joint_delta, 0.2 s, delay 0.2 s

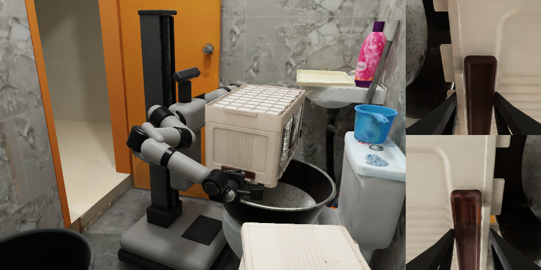R joints 21 111 26 -109 115 72 -81, 385 -230 661, 1 100 0, -1 0 -100, 37. L joints -24 86 -22 -103 92 77 -81, 387 234 661, 1 -100 -2, 1 -2 100, 37. Torso joints 220. Base. Camera 718 -1201 1189, -42 84 -34, 89 45 0

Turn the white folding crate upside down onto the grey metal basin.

R500500500500500500500463 L500500500499500500499463 B505514478
